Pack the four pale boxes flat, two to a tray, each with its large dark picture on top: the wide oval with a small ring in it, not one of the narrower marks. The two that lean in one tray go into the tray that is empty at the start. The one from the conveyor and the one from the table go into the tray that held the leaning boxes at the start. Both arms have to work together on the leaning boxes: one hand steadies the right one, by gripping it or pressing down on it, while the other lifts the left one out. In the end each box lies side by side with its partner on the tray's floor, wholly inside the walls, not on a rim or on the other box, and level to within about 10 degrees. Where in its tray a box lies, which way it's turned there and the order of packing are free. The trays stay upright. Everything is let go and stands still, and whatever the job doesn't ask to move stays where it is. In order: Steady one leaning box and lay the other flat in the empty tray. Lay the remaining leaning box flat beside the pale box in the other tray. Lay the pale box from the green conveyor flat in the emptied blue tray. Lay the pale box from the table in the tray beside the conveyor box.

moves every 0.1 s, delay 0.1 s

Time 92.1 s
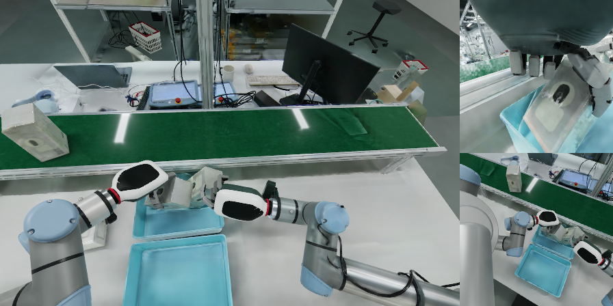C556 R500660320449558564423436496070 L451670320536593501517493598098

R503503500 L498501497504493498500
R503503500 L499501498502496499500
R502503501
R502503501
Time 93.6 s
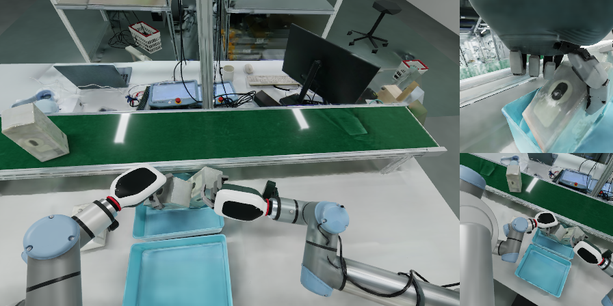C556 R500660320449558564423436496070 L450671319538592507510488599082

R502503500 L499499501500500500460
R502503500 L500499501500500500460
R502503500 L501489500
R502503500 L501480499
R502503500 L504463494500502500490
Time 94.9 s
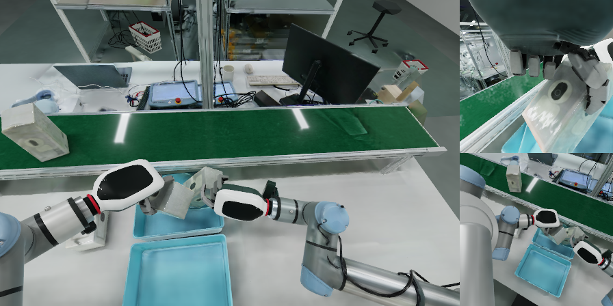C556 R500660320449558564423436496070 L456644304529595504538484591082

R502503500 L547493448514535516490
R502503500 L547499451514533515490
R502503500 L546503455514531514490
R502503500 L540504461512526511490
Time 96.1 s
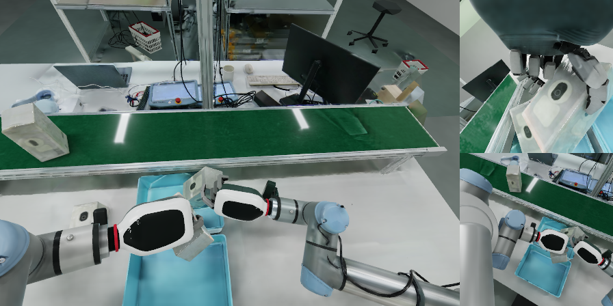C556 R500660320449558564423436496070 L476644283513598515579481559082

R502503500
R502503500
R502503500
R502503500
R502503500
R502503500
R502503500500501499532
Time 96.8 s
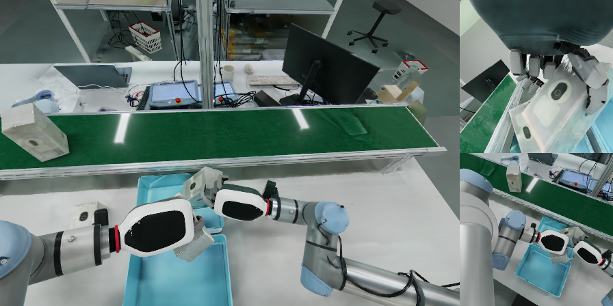C556 R500660320449558564423436496070 L476644283512598515579481559082

R502503500500501499532
R502503500500501499532
R501501500500500500508
R501500500500500500505
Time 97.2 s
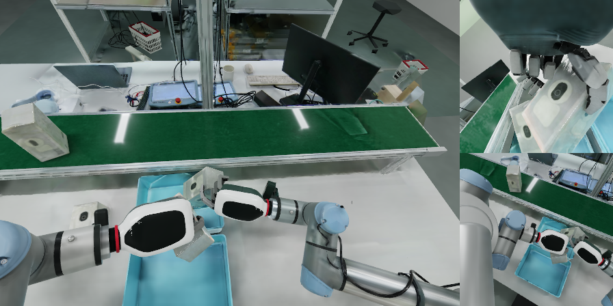C556 R501661320450558564423437497088 L476644283513598514579481559082

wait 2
R506492492 L505500492501504502490
R511485485 L511501484503508504490
R519477475 L520502470505515508490
R526471468 L527503459506520511490
R536471471 L533507445508526514490
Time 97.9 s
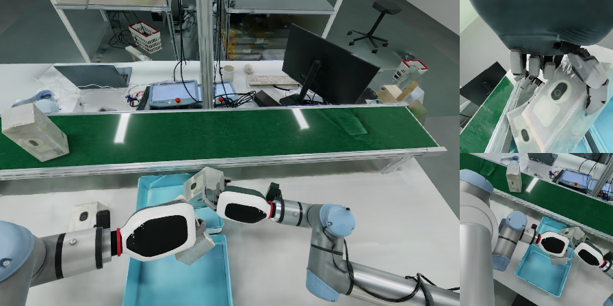C556 R504657316450558564423437497088 L479645279510598516584483552082

R544473476500499501500 L536510435509529516490
R558477487 L533516431509530517490
R570481496 L529520429509530517490
R583483505 L521523439508526515490
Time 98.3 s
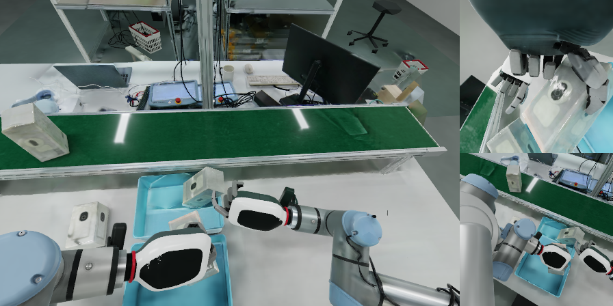C556 R515651310449558563423436496088 L487648264501597522595492530082

R592485511 L515524448507522513490
R597487515 L510518464505516509490
R599489517 L506512477503510506490
R592490517 L503507488502506503490
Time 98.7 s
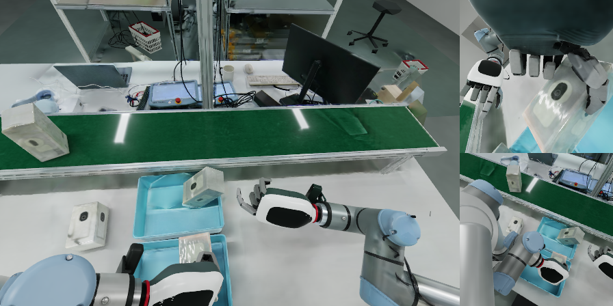C556 R537648313448558563423436496088 L490653252496596528599501513082

R586492516500501499500 L502503493501503502490
R573495514 L501501496
R562496512 L501501498
R543498508
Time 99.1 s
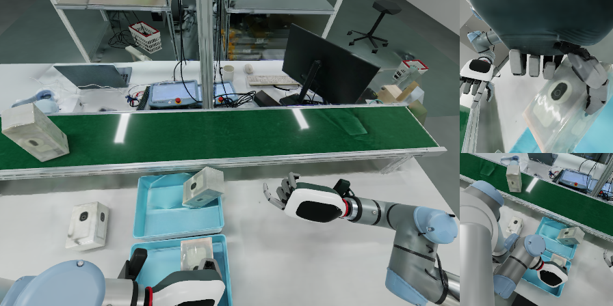C556 R555646316449558563423436496089 L490653251495596529599502511082

R528499506
R516500503
R508500502
R504501502
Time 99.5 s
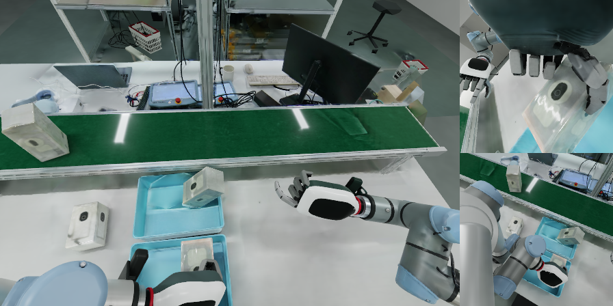C556 R563645317449558564423436496089 L490654251495596529599502511082

R502501501
R502501501
hold
hold
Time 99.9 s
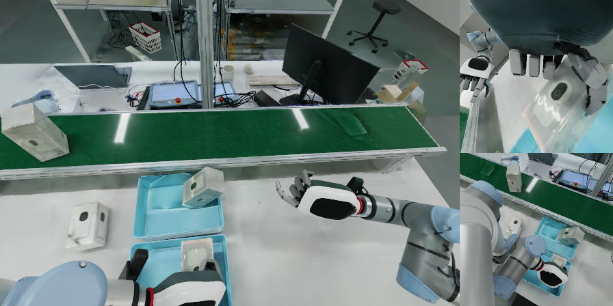C556 R564645317449558564423436497089 L490654251495596529599502511082

hold
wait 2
L500512499
L500524498
L500540498500499499490
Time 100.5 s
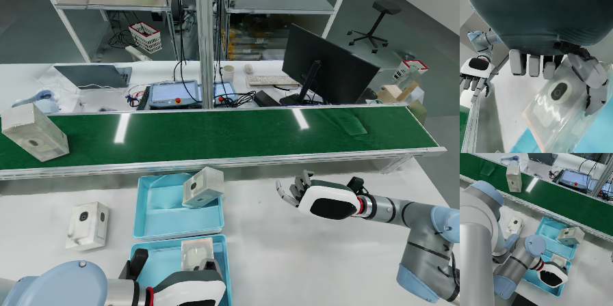C556 R564646317449558564423437497089 L490655251495596529599502511082

L500552498
L499559498
L499562499
L499558499
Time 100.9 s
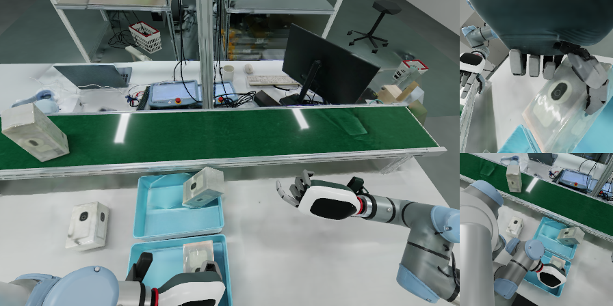C556 R564646317449558564423437497089 L491667251495596529599501512082

L499552499
L499541499
L499532500
L499521500499500500521
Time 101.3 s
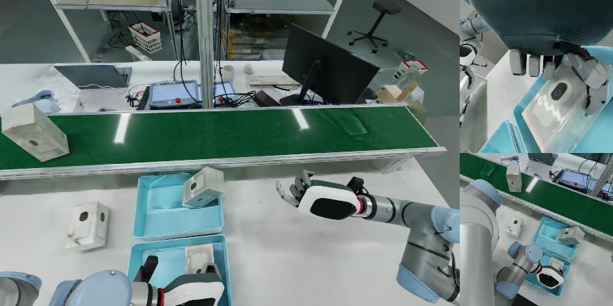C556 R564646317449558564423437497089 L490677250495596529599501512082

L500513500499500500521
L500507500499500500521
L500504499500500501506
L500502499
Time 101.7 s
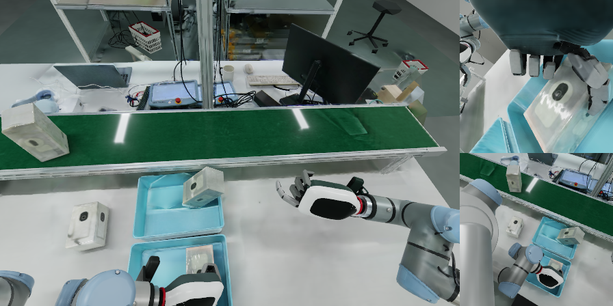C556 R564646317449558564423437497089 L490681250496596528599501512088

hold
hold
L500506499501501495500
L499510500501501490500
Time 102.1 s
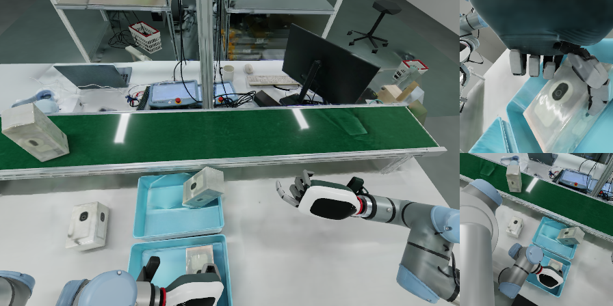C556 R564646317449558564423437497089 L490682250495596528599502512088

L499515500502500482500
L497517500503500475500
L497516501503500473500
L496514501504500472500
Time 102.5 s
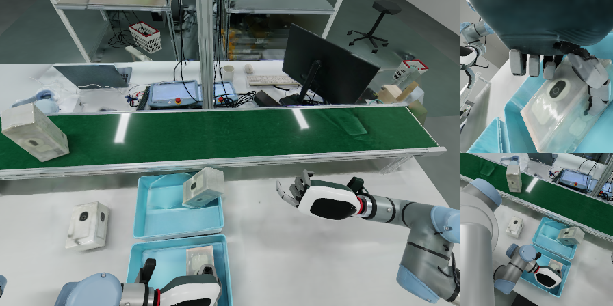C556 R564646317449558564423437497089 L491686250510595530598486512088

L496510501503500479500
L495507501502500486500
L495505501501500493500
L495506501
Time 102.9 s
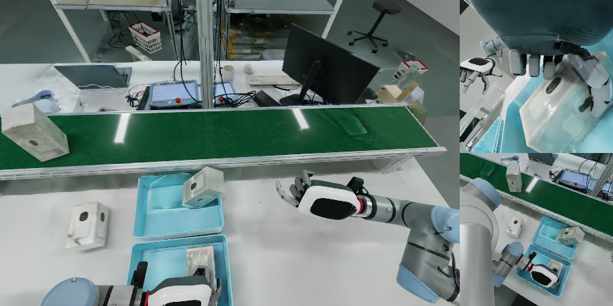C556 R564646317449558564423436497089 L491686250526591532594469511092

L496507501
L497507501
L496506501
L497506501
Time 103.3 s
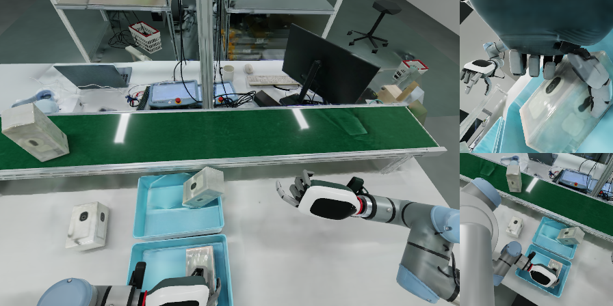C556 R564646317449558564423436497089 L490686250528591532594467511093

L497506501
L496506501
L496506501
L497506501
L497506501
L497506501
L496506501
L497501501499500509500
L497496501498500516500
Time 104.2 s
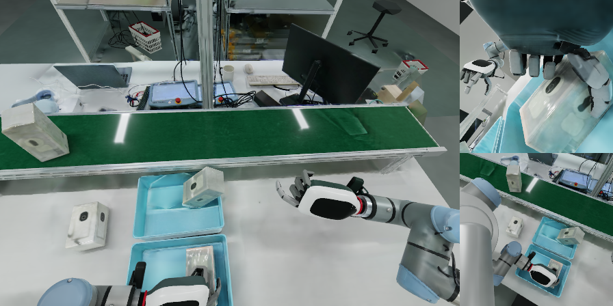C556 R564646317449558564423436497089 L491687250528591532594468511093

L498492501497500526500
L498487501496500532500
L499479501496500528500
L497472501497500523500
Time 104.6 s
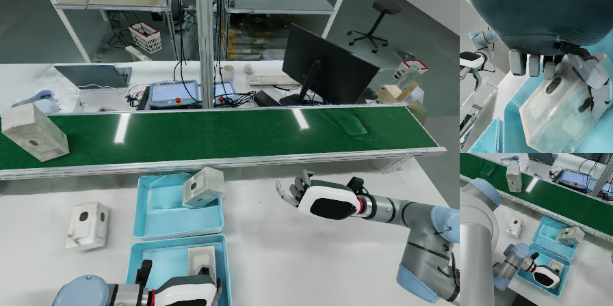C556 R564646317449558564423436497089 L491686250508595530599489511093

L497459501498500515500
L499447500499500508500
L499456500499500504500
L499468500
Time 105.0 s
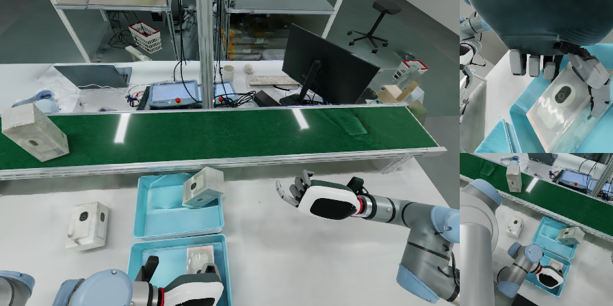C556 R564646317449558564423436497089 L490676250496596528599501511093

L499481500
L499490500
L500495500
L500497500
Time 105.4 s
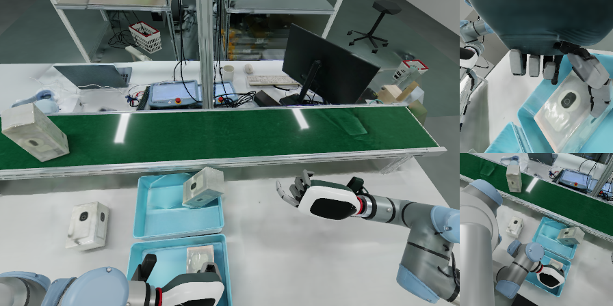C556 R564646317449558564423436497089 L490672250495596528599502511093

hold
hold
hold
hold
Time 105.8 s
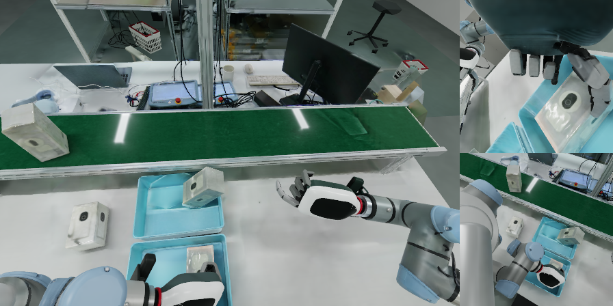C556 R564646317449558564423436497089 L490671250495596528599502511093

hold
hold
hold
hold
hold
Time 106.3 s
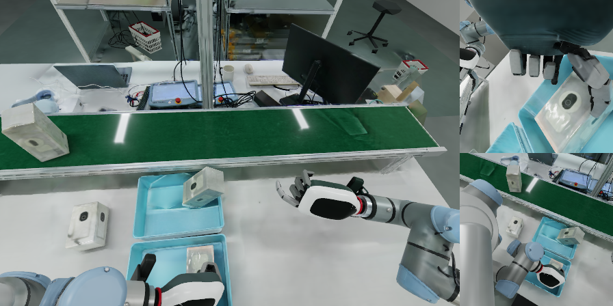C556 R564646317449558564423436497089 L490671250495596528599501511093

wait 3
L500496508499495498500
L501492515498491497500
L501486527495483494500
L502480536493478491500
L503475545491472488500
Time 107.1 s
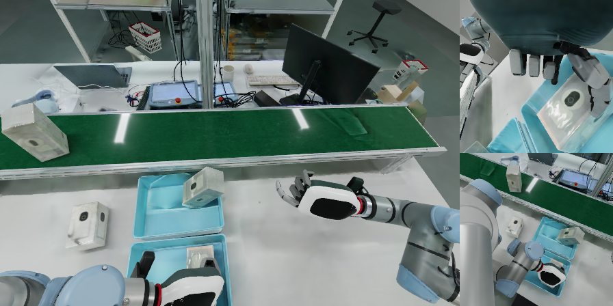C556 R564646317449558564423436497089 L490670253495596526598500518093

L503472552489469486500
L503470557488466485500
L503469559488465484500
L502469561488465482500
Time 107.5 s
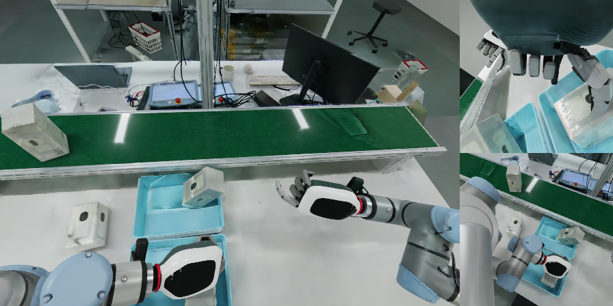C556 R564646317449558564423436497089 L491663267500599516589492545093

L502469562488465481500
L501470563488465480500
L501470564487465480500
L500471564487466479500
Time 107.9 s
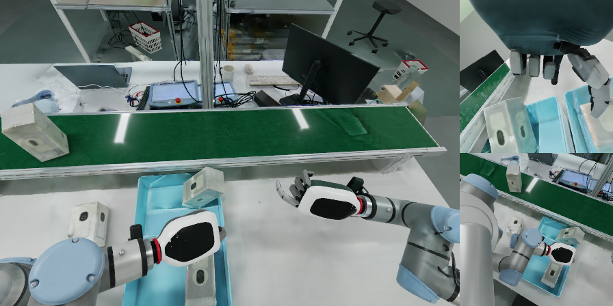C556 R564646317449558564423436497089 L491656282512599507570486570093

L499473565487466479500
L498476565488467478500
L497477565488467477500
L495481565489467477500
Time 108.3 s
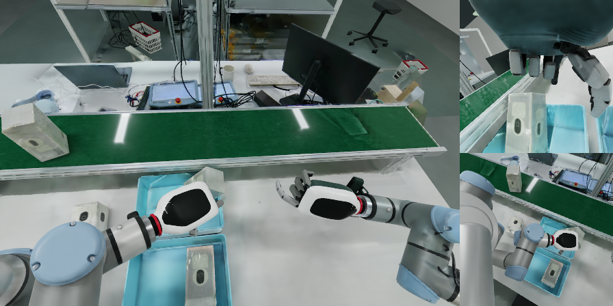C556 R564646317449558564423436497089 L491651297527596502545485588093

L493483565489467477500
L491487564489467476500
L490489563489468476500
L490492557490470477500
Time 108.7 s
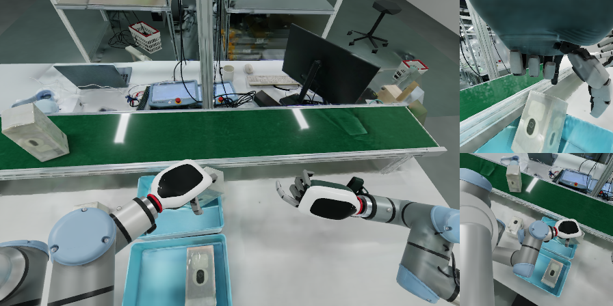C556 R564646317449558564423436497089 L489647313544590503516488598093

L490495551491472478500
L492497540492476481500
L494499532493480484500
L496499521495486488500
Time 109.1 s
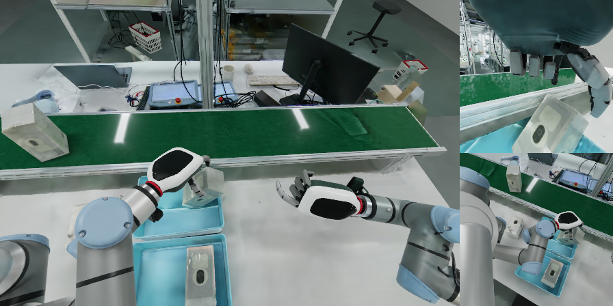C556 R564646317449558564423436497089 L487647324558581508493495600093

L498499513497491493500
L499499507499495496500
L500499503499498498500
hold
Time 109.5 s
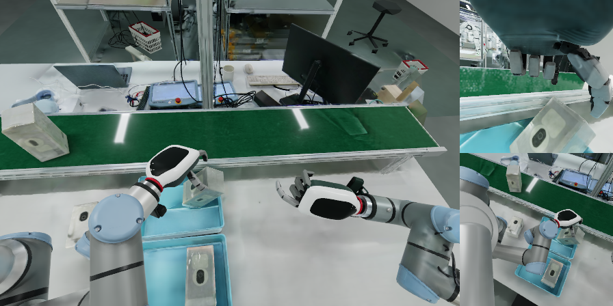C556 R564646317449558564423436497090 L486647327561578510485499599093

hold
hold
hold
hold
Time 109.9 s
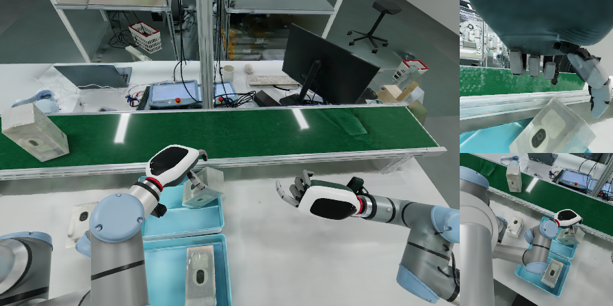C556 R564646317449558564423436497090 L486646327562578510485499599093

hold
L500507502500499501500
L500515503
L500522503
L500526502
L500530501
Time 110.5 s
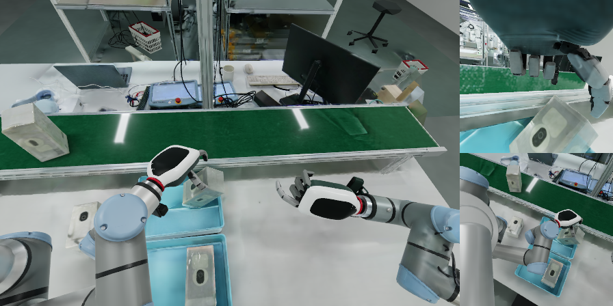C556 R564646317449558564423436497090 L486650328562578511484499599093

L500531500
L500529496
L500527491
L499527488
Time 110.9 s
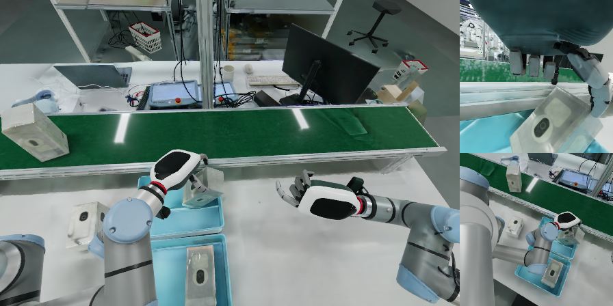C556 R564646317449558564423436497090 L487655328562578511484499599093

L500500500500500500500
L500500500
L501494504
L501495504
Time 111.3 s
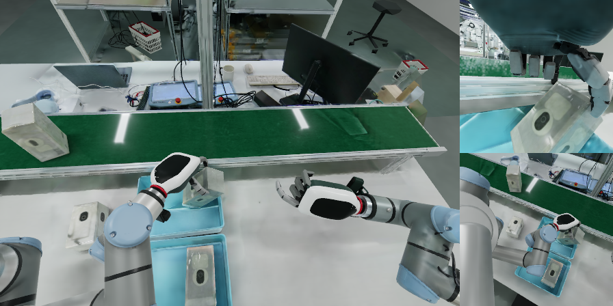C556 R564646317449558564423436497090 L486656327562578511484499599093

L500497502
hold
hold
hold
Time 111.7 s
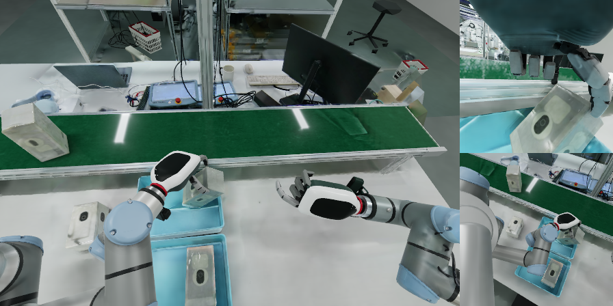C556 R564646317449558564423436497090 L486656328562578511484499599093

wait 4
L495491499500500499500
L490482498501500498500
L494474499501500494500
L500469500502500490500
L503475500502500490500
